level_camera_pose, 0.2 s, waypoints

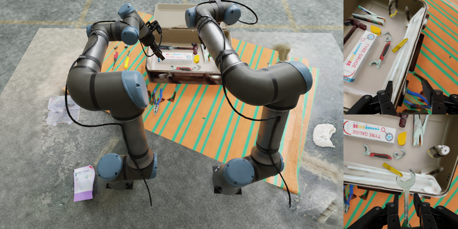R 197 748 843, 0 100 0, 99 0 13, 31. L -69 786 815, 50 87 -1, 30 -18 -94, 60. Camera 1034, -1 88 48, 100 1 0
R549687461500600500599500513031 L483696454550587499530482406060

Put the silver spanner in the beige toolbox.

R551699465500600500599500513000
